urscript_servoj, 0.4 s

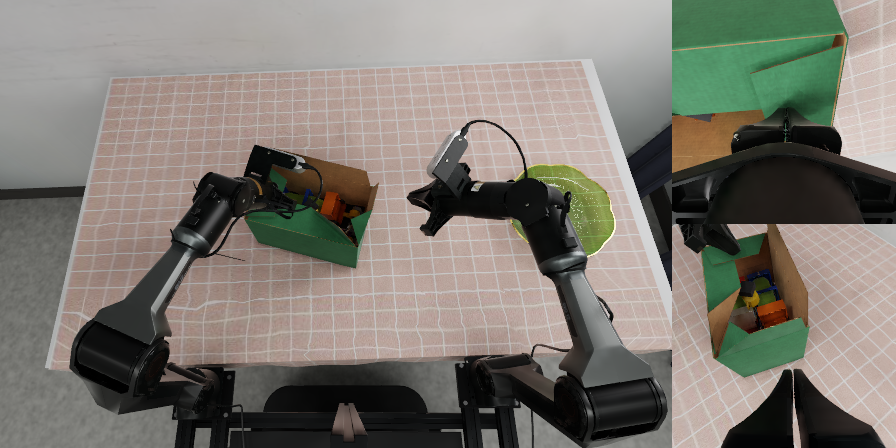R joints 6 74 -66 39 58 -63, 305 -142 249, 38 58 -72, 83 -56 -1, 0. L joints -22 92 -73 -1 47 0, 369 133 168, 43 -17 -89, 39 92 1, 0. Camera -6 1 915, 37 0 -93, -4 -100 -2
servoj([0.1130, 1.2996, -1.1443, 0.6780, 1.0132, -1.0915]) # right
rq_move(255) # right
servoj([-0.3904, 1.6001, -1.2768, -0.0186, 0.8251, 0.0070]) # left
rq_move(255) # left

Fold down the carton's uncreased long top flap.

servoj([-0.4293, 1.6035, -1.5179, -0.0125, 0.9268, -0.0302]) # left
